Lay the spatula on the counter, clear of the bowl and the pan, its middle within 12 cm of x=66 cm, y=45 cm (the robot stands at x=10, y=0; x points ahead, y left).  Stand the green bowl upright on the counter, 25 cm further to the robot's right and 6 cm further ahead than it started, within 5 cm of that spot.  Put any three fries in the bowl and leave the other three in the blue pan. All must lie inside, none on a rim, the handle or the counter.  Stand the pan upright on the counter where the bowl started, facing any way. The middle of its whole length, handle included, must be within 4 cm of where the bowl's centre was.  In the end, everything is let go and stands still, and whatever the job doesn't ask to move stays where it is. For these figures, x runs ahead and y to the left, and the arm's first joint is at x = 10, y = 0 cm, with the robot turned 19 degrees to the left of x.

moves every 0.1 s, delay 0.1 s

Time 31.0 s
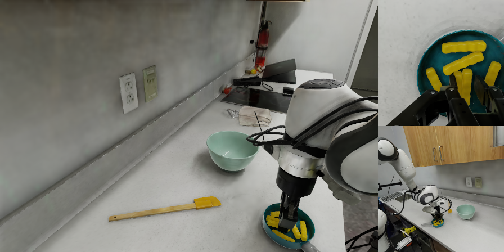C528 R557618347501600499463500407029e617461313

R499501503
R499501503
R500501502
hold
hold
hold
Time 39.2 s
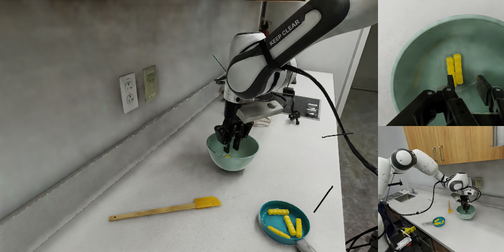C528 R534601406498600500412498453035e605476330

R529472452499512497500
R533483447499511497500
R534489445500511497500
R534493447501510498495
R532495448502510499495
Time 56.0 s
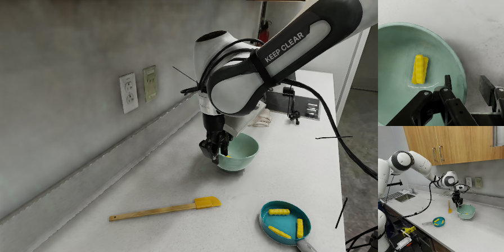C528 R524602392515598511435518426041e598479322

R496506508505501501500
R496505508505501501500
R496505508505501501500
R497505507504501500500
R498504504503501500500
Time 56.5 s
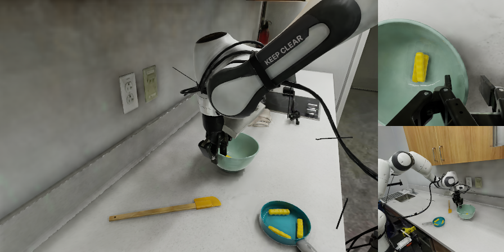C528 R523603393514598513434519427041e598480322

R499502502
hold
hold
hold
hold
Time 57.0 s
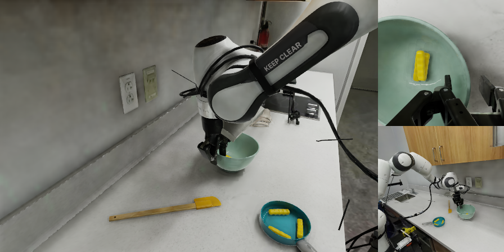C528 R523604394514598515434521428041e597481322

hold
R500499500500500500460
R500499499500500500460
R500499499500500500461
R500499499500500500471
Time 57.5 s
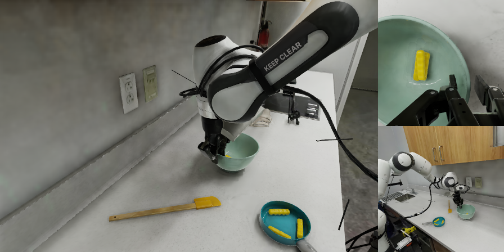C528 R522604394514598515434521428020e597481322

R500499499500500500480
R500499500500500500489
R501500499
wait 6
R507492505
R513483511
R523480520
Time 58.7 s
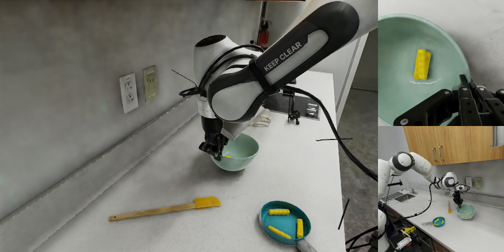C528 R523603395514598516433521428003e598480322

R531478526
R537483530
R540488531498498499497
R540492531498497500497
R538495530498497500497
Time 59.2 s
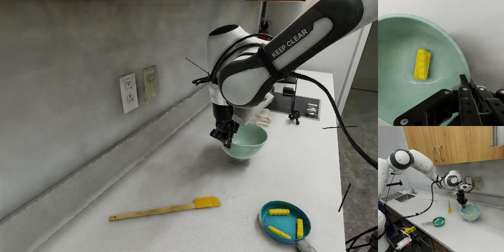C528 R534599407515598516432522430003e601478326

R536496530498496501497
R535496530499496501497
R534496531499496501497
R534495531499497501497
R534495531499497502497
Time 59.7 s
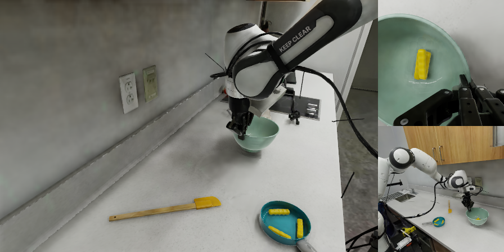C528 R547599419516597516432522430003e605477331

R534495531499497502497
R534495531499496502497
R533495531499496502497
R523495521499497502497
R520498519499497502497
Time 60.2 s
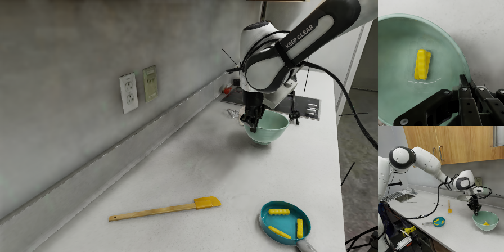C528 R559598431516597516432523430003e608477336

R517501516499497502497
R515502516499497502497
R514506515499497502497
R511508514499497502497
R508510512499497502497
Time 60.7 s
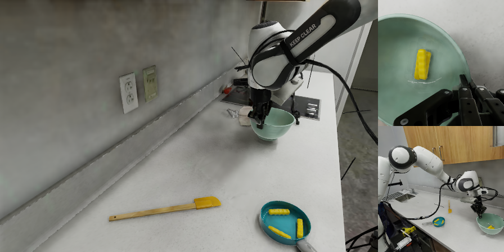C528 R566599436517597515433523430003e610477338

R504510510499497503497
R501511508499497503497
R500511507499497503497
R500511507499497503497
R500512507499498503497
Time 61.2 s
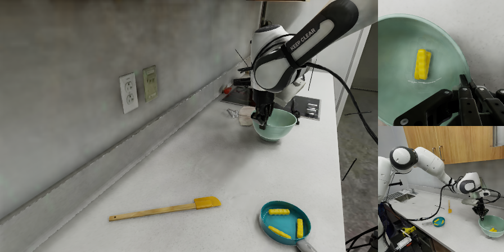C528 R568601438517597516433523429003e610478340

R499511507499498503497
R498509506499498503497
R496506505499498503497
R495504504499497503497
R495503504499497503497
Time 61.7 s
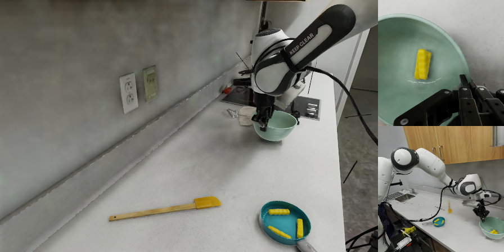C528 R569603439517597516433524430003e609479341

R495503504498498503497
R497503503499498503497
R498502504
R498501503
R498501501
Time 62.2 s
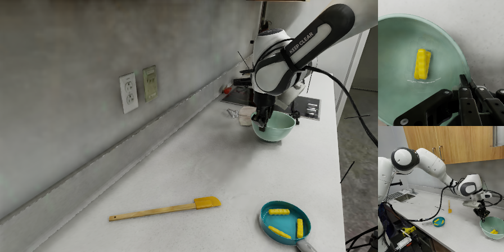C528 R568604440514598516434521428003e610479341

R498501500
R498502500
hold
hold
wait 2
R500501500499501500527
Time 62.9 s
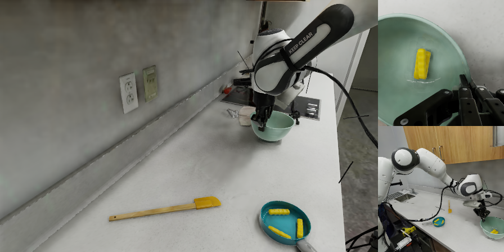C528 R568604440514598516434521428003e610479342

R500501500499501500527
R501501499499500500526
R502499500500500499517
R502497500500500499508
R501496500
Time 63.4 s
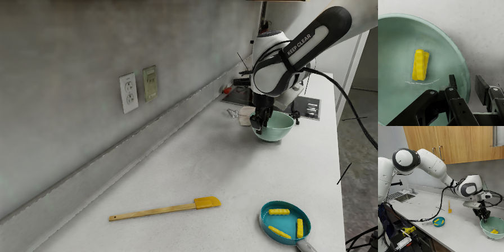C528 R567605440514598515434520428030e609480342

R502496500
R502497499
R503498499
R503498498
R503498498
R503498498
R501485496500502500500
R498473494499504501500
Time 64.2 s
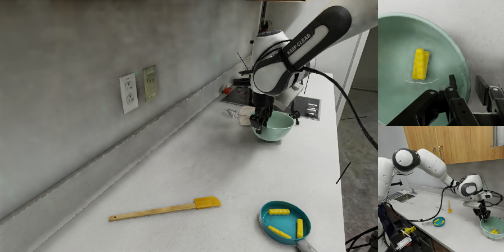C528 R567604440514598515434520428030e610479341

R497466484499506502500
R496463473499508502500
R497473459499509502505
R500485448499509502505
R503495441499509502506
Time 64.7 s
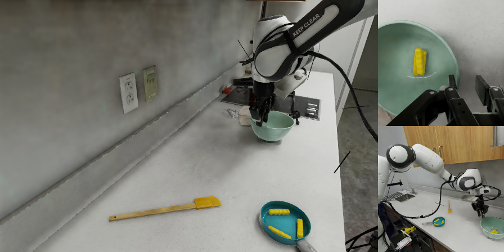C528 R565594434512598512429517432036e613474337

R505501440499509502500
R505503441500509503500
R504503444501509504500
R503504445502509504500
R502504446502509504500
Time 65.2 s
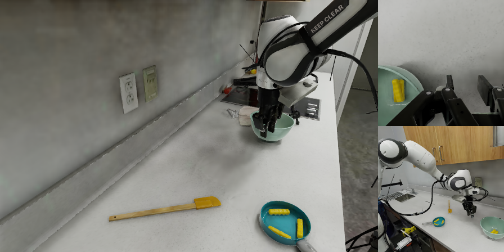C528 R565596415512599507422514439037e616467329

R501504446502509504506
R500504446501509505506
R501503447501509505507
R501503447501509505500
R500503447501509505500
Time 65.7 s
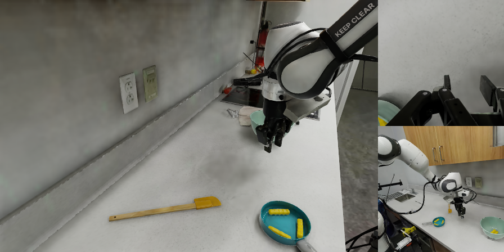C528 R565598397511599505417512446045e620462323

R499504446501509505500
R499504446501509505500
R499504445501509505500
R499504446501509505505
R499503446501509505505
